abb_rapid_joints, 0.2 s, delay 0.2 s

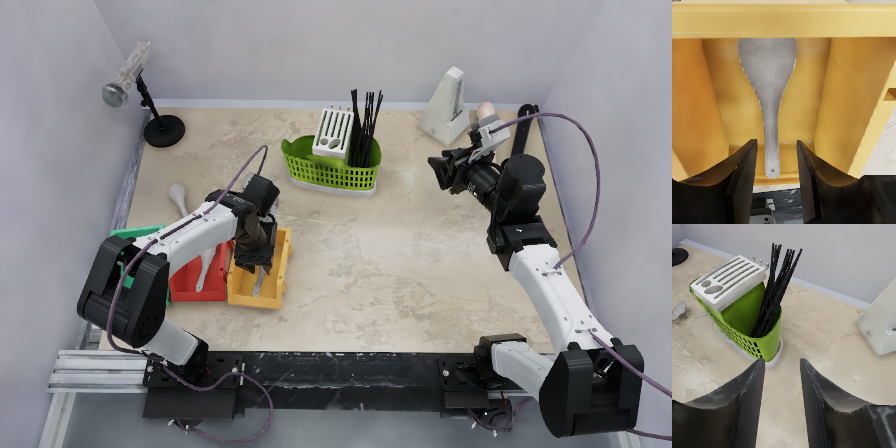R joints 4 62 43 13 -26 0, 367 -193 284, 85 52 -10, 51 -86 -4, 30. L joints -26 89 54 -47 0 -22, 221 182 60, 13 -7 -99, -9 -99 6, 30. Camera -152 11 975, 47 0 -88, 1 -100 0
T_ROB_R: MoveAbsJ [4.2,62.4,42.9,13.0,-25.6,-0.4], vmax, fine, tool0;
T_ROB_R: g_MoveTo 30.0;
T_ROB_L: MoveAbsJ [-26.3,88.7,53.8,-46.9,-0.4,-22.0], vmax, fine, tool0;
T_ROB_L: g_MoveTo 29.6;

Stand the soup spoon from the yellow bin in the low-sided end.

T_ROB_R: MoveAbsJ [4.9,62.4,41.6,14.6,-24.2,-1.8], vmax, fine, tool0;
T_ROB_R: g_MoveTo 30.5;
T_ROB_L: MoveAbsJ [-26.5,90.1,52.4,-45.3,-1.6,-22.0], vmax, fine, tool0;
T_ROB_L: g_MoveTo 29.7;
